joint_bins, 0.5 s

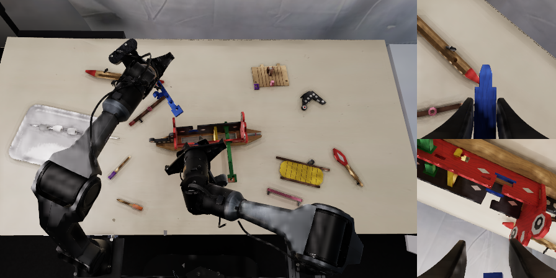R joints 68 103 -68 -55 51 -107, 276 22 159, 74 5 -67, -35 88 -31, 36. L joints -25 110 -93 25 47 -74, 483 151 193, 61 5 -79, 50 -80 33, 17. Camera 7 2 933, 34 -2 -94, 0 -100 2

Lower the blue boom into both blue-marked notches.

128 128 128 128 128 128 99 114 128 140 122 122 134 0
